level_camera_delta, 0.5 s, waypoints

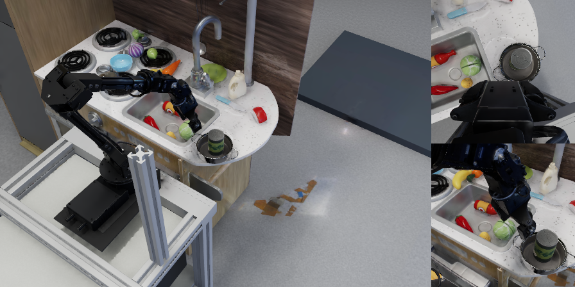R -66 848 848, 26 95 16, 55 -1 -84, 50. Camera 963, 0 74 67, 100 0 0

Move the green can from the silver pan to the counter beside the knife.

R527517481502503498500
